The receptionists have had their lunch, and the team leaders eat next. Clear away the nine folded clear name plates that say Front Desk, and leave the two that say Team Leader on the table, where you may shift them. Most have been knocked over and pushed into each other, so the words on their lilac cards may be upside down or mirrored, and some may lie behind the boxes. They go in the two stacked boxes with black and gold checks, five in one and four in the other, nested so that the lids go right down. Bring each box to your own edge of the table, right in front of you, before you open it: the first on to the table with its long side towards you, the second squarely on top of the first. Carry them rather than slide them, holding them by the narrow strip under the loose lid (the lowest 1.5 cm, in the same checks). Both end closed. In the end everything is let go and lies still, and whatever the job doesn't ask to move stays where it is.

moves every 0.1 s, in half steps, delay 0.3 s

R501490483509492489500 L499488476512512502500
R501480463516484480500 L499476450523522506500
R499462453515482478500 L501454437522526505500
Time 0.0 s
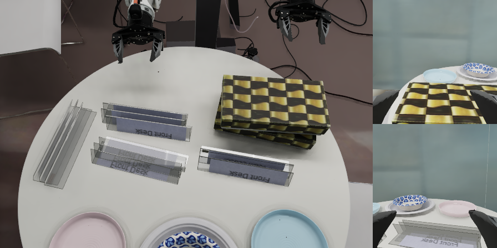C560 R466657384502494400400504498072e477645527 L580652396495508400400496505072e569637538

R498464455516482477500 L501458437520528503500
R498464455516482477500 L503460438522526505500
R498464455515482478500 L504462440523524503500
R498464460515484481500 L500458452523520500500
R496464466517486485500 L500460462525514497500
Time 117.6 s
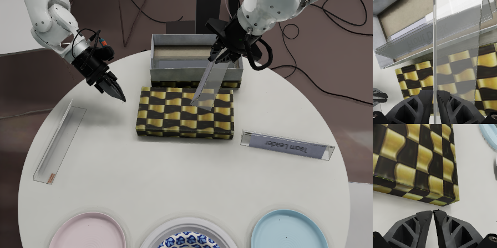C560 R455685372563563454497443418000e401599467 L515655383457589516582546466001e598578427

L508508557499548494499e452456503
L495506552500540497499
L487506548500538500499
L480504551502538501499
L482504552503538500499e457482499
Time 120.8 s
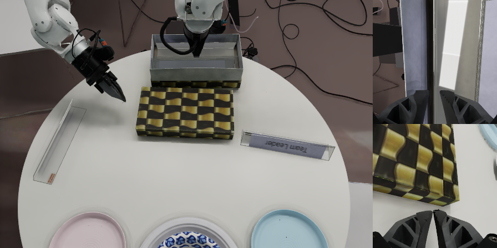C560 R455685372563563454497443418000e401599467 L507679423499590543500543410010e555562423

L500396446
L499436463
L498480483
hold
hold
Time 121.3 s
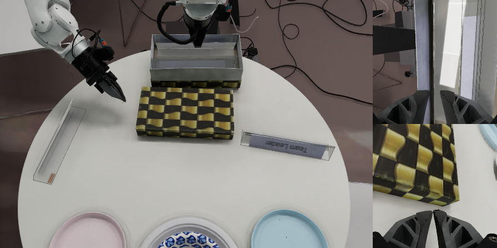C560 R455685372563563454497443418000e401599467 L507659413499590543500543410010e556553427

hold
L508498493501484498500
L515496484504468498500
L520496478507462498500
L517496478507464498500
L517496478506462499500
L517496478506462499500e515490504
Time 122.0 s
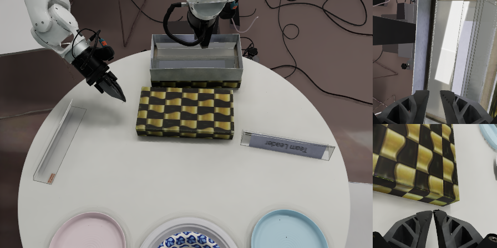C560 R455685372563563454497443418000e401599467 L509657410494589544514545412010e559552427

L521498481506462499500e505486507
L523498477504464498500
L525496479505462497500
L519496479507462498500
L519494479507464498500e495482509
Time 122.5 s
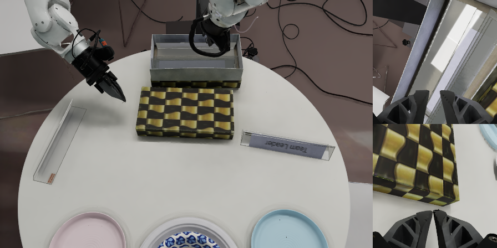C560 R455685372563563454497443418000e401599467 L512656405478587545543550424010e564551427

L522496479507464498500e487478513
L526498477504464495500
L525498479505462497500
L522496482507462498500
L523496480507462498500e490484510
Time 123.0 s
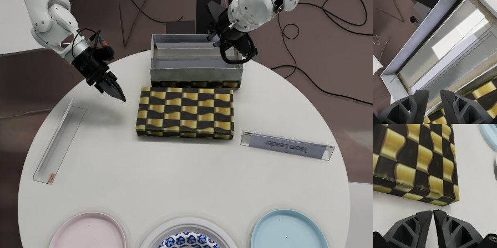C560 R455685372563563454497443418000e401599467 L516655399464585540566553447010e566548428

L522500482507464498495e481486508
L523504480508464496495
L523510480509464495500
L522510482511464496500
L521514483512466497496
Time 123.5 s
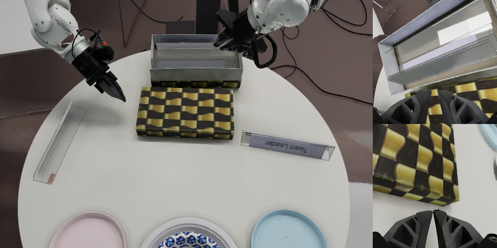C560 R455685372563563454497443418000e401599467 L521654393453583531580555476004e566545430

L521520483515466497500
L521524483515466497500
L522524482515466497500
L522528482517466495500
L519530482518468497500
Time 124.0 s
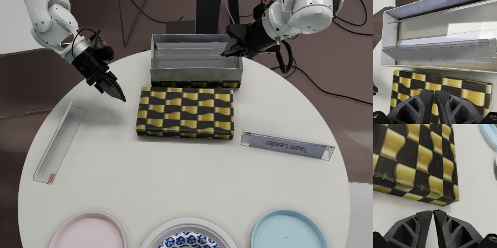C560 R455685372563563454497443418000e401599467 L525657388445580523583554510000e564547429

L508524483518466504500
L507524482516466502500e527530488
L518530484518468497500e519528489
L516530482518466499500
L515530481517468501500
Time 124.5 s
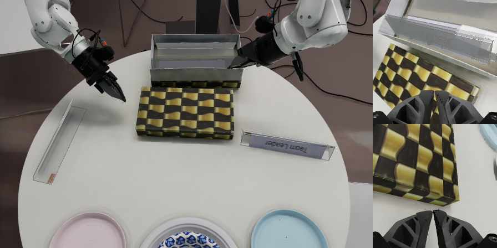C560 R455685372563563454497443418000e401599467 L530663383440578517576549543000e572554426

L521532483517468498500
L519532482518468497500e544530496
L519532482518468497500e560534499
L509524479518464504500
L509526482517466501500
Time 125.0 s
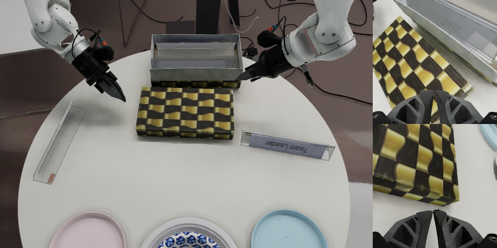C560 R455685372563563454497443418000e401599467 L534671378437577511559538571000e575561423

L515530484518466499500
L515528484518466499500e539534503
L515526484516470500500e537532504
L507518485513474503500
L506516489512480502500
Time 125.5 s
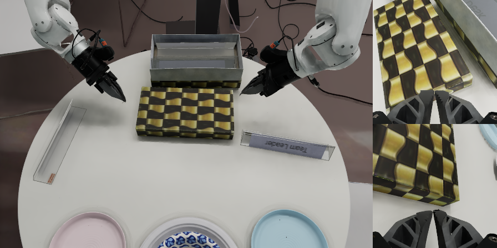C560 R455685372563563454497443418000e401599467 L538678373435576503533524591000e584568423

L507510495507490501500
L504508495506492499500
L505508494506488499500
L505510494507486501500
L505512494508486499500
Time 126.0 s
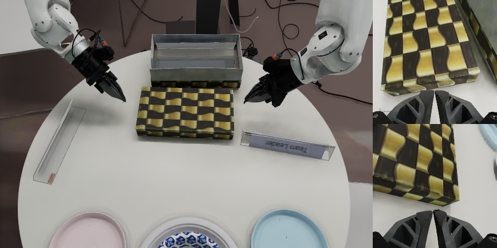C560 R455685372563563454497443418000e401599467 L540683370435576499516515598000e589573423

L507512495508486499500
L504506495504492501500
hold
hold
hold
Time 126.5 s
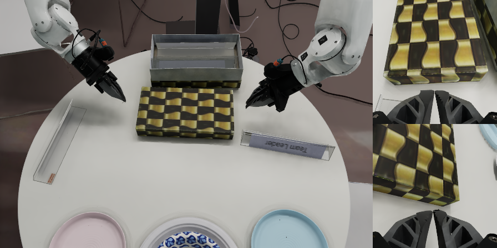C560 R455685372563563454497443418000e401599467 L542685369436577496505509599000e589575423

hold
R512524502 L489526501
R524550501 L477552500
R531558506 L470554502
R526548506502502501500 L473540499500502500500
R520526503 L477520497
